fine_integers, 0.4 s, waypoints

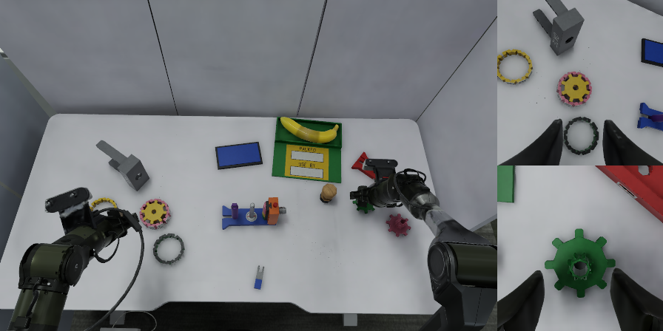R 396 -312 45, 25 1 -97, 2 -100 0, 49. L 243 288 263, 58 -3 -81, 29 -93 24, 30. Camera 17 27 952, 46 0 -89, 3 -100 2
39608,-31213,4525,-31107,-256,-4006,4896,24309,28796,26328,28095,5354,8944,3027

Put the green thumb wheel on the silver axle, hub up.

40149,-31331,2162,-31097,-219,-3980,4782,24305,28770,26338,28079,5374,8920,3064
